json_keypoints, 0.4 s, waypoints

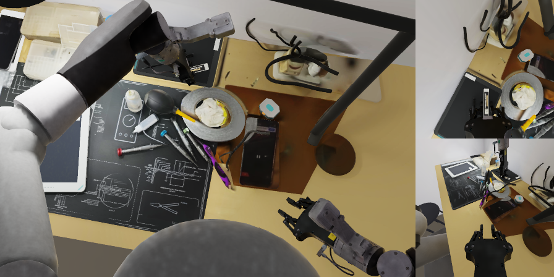R 231 -152 86, 40 71 -58, 87 -50 -1, 24. L 538 119 31, 14 -28 -95, -90 -43 0, 20. Camera 126 10 1096, 22 3 -97, 15 -99 0
{"right": {"points": [182.5, -237.5, 155.1, 211.6, -141.1, 86.2, 250.1, -163.2, 85.9]}, "left": {"points": [521.8, 152.8, 145.0, 520.1, 110.0, 31.1, 556.5, 127.3, 31.2]}}

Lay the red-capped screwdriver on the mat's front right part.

{"right": {"points": [184.0, -237.4, 156.2, 212.2, -141.2, 86.7, 250.7, -163.1, 86.1]}, "left": {"points": [505.8, 158.0, 194.0, 504.7, 115.7, 80.1, 539.0, 131.6, 80.2]}}
